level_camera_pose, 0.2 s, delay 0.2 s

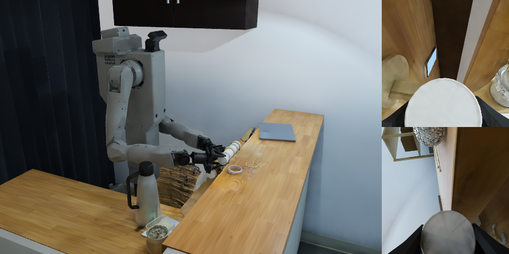R 164 750 1561, 98 14 14, -16 98 10, 49. L 195 844 1751, 51 15 -85, 16 -98 -8, 62. Base. Head 0 40. Camera 960, 0 34 94, 100 0 0
R541688640598514514484598510049 L549711688551515415516402492062 B500500500 E500500

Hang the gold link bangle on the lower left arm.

R541688640598514514484598509078 L549711688551515415515401492080
